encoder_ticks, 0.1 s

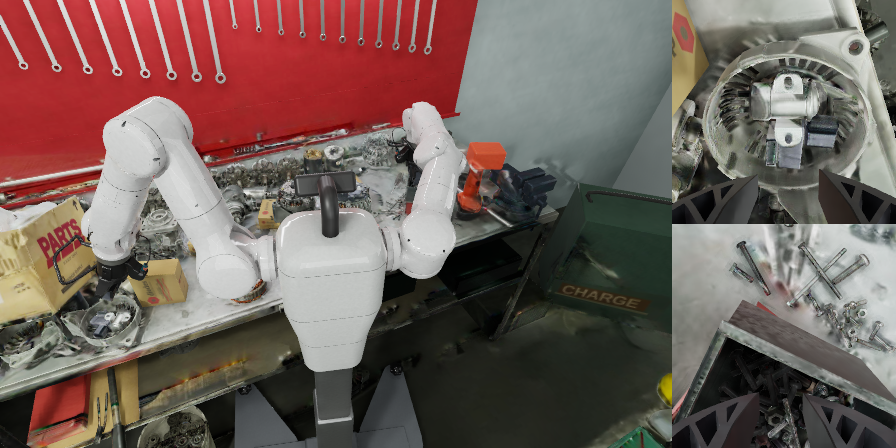R joints 15 -63 -54 -30 41 -12 78, 578 -391 158, 5 -6 -100, 99 10 4, 22. L joints 96 76 -26 -130 -16 -11 -8, 146 559 171, 9 36 -93, -99 17 -3, 39. Camera -577 62 958, 76 -10 -65, -13 -99 0
2221,1329,1432,1705,2519,1910,2940,22,3136,2910,1747,568,1871,1921,1962,39

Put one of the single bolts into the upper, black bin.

2261,1338,1444,1656,2543,1997,2942,17,3136,2910,1747,568,1871,1921,1962,40
